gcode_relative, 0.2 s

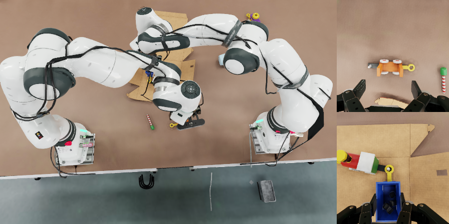R 367 101 52, -26 3 -96, 18 98 -2, 47. L 44 -66 109, 0 0 -100, -14 99 0, 89. Camera -255 16 1139, 31 0 -95, -6 -100 -1

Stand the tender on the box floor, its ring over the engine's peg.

T1 G91 G1 X-0.4 Y-0.5 Z0.0 A0.4 B0.1 C0.2 S60.7
